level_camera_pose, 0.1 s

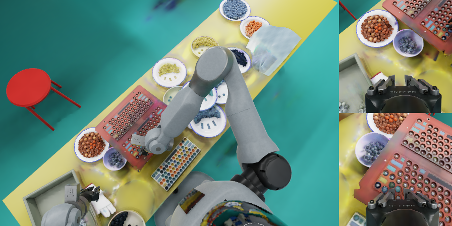R -143 1043 202, -33 94 12, 17 -6 98, 21. L -323 965 8, -1 94 34, 100 0 3, 23. Camera 1148, 0 94 35, 100 0 0
R464761300467594512517494598021 L419741252499594534600500503023

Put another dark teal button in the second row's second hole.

R464761302467594513517493598020 L419741252499594534600500503025
